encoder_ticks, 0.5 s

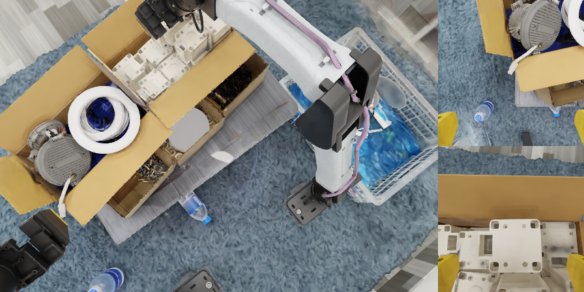R joints 8 119 120 -55 0 -1, 526 -152 476, 59 9 -80, 16 -99 0, 88. L joints 12 77 99 -84 5 12, 276 275 560, 47 1 -88, -1 -100 -2, 94. Camera 148 -3 996, 15 -11 -98, -61 -79 0
2145,3397,3415,1423,2043,2037,88,2187,2928,3169,1096,2104,2179,94

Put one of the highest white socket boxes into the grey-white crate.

2149,3490,3481,1399,2042,2037,88,2187,2928,3169,1096,2104,2179,94
